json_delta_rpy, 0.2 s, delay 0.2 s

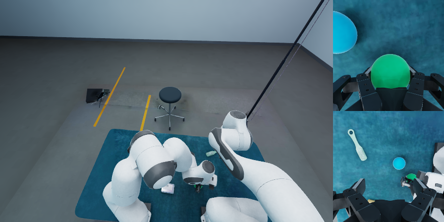R 319 -253 303, -5 -1 -100, -100 1 5, 85. L 189 -151 39, 0 1 -100, -96 27 0, 48. Camera -103 57 1121, 67 3 -74, 6 -100 0

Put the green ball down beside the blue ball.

{"right": {"position": {"x": -1.4, "y": 0.0, "z": -11.2}, "rotation": {"roll": 1.0, "pitch": 1.0, "yaw": 2.7}}, "left": {"position": {"x": -0.4, "y": 0.0, "z": 0.6}, "grip": 0.11}}
